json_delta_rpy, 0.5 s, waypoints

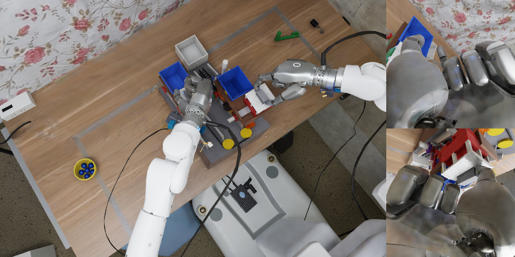R 416 -100 301, 2 50 -87, -100 4 0, 38, tips -64 -138 237, -61 -187 238, -29 -143 139, -8 -143 134, 11 -149 126. L 589 88 304, 91 13 -39, 18 -98 10, 29, tips -64 147 220, -64 187 222, -33 153 124, -12 156 120, 8 161 112. Camera 275 271 1205, 20 -14 -97, -58 -81 0

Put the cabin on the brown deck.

{"right": {"position": {"x": 0.1, "y": 25.7, "z": 0.0}, "rotation": {"roll": 0.1, "pitch": 0.1, "yaw": 0.4}, "grip": 0.00, "thumb": {"thumb_x": -0.4, "thumb_y": 0.8, "thumb_z": 0.1}, "index": {"index_x": 0.0, "index_y": -0.1, "index_z": 0.0}}, "left": {"position": {"x": -0.2, "y": 0.4, "z": 0.0}, "rotation": {"roll": 0.1, "pitch": -0.1, "yaw": -0.8}, "grip": 0.33, "thumb": {"thumb_x": 0.1, "thumb_y": 0.3, "thumb_z": -0.1}, "index": {"index_x": 0.3, "index_y": -0.9, "index_z": -0.2}, "middle": {"middle_x": 0.0, "middle_y": 0.1, "middle_z": -0.1}}}
